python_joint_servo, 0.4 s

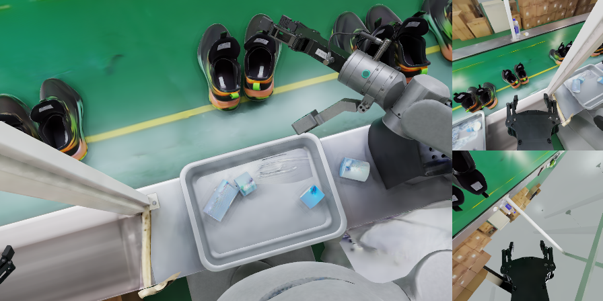R joints 68 81 -63 -128 -43 -2 17, 489 -136 368, 82 56 -14, -32 64 70, 70. L joints 69 47 -106 -123 -55 58 -63, 262 422 340, 76 -30 -58, -38 -92 -3, 70. Camera 180 50 942, 21 -6 -98, -29 -96 0
right.servo_j([1.184, 1.415, -1.101, -2.226, -0.749, -0.038, 0.305])
right.gripper.move(0.070)
left.servo_j([1.201, 0.820, -1.851, -2.142, -0.962, 1.016, -1.106])
left.gripper.move(0.070)

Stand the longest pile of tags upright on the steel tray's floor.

right.servo_j([1.499, 1.404, -1.470, -2.209, -0.944, -0.135, 0.117])
